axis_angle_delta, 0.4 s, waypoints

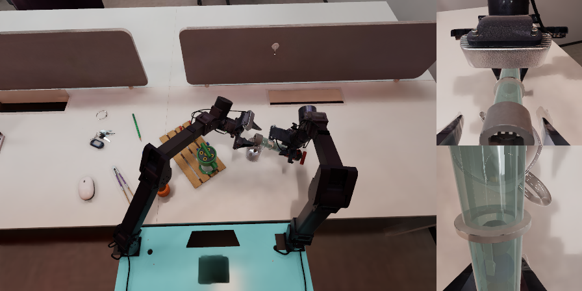R 335 -289 100, 9 31 -95, 96 -28 0, 35. L 370 -183 148, -24 -91 -33, -96 27 -3, 70. Camera -112 -27 968, 48 0 -88, -3 -100 -1

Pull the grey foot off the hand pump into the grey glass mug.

right position: 0.1 0.3 0.0; rotation: 0.95 -0.22 0.20 1.4; gripper: 0.0
left position: -0.5 0.0 -0.8; rotation: 0.36 0.92 -0.17 1.9; gripper: 7.0
